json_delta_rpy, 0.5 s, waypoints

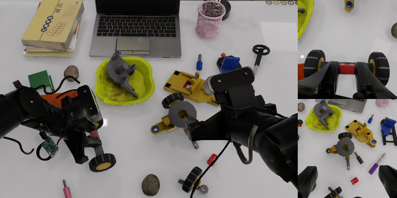R 308 -170 224, 64 21 -74, 31 -95 0, 89. L 337 90 89, 18 -46 -87, -95 -32 -2, 22. Camera 6 -37 726, 56 -1 -83, -1 -100 0

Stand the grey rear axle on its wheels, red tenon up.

{"right": {"position": {"x": -0.4, "y": -0.3, "z": -0.1}}, "left": {"position": {"x": -1.0, "y": 0.1, "z": -5.8}, "rotation": {"roll": -0.4, "pitch": 0.7, "yaw": -0.1}, "grip": 0.00}}
